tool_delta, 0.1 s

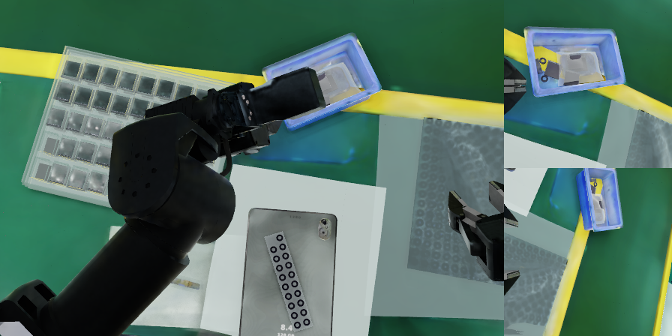R 274 757 133, -15 77 63, 97 0 23, 44. L 22 815 254, 42 86 28, 26 18 -95, 2. Camera 912, 0 97 22, 100 0 0

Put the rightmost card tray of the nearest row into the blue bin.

L536473526512498491498
